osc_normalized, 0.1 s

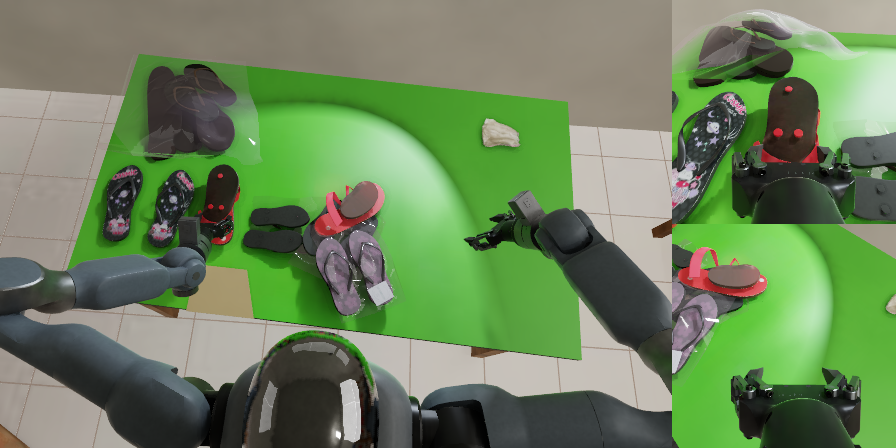R 457 -358 157, 32 28 -90, 67 -75 0, 86. L 493 333 42, 71 2 -71, 3 -100 0, 75. Camera 45 -17 1257, 34 1 -94, 7 -100 1

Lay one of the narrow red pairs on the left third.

[0.000, 0.000, 0.000, 0.000, 0.000, 0.000, -0.67, 0.000, -0.003, -0.025, 0.000, 0.000, 0.000, 0.34]
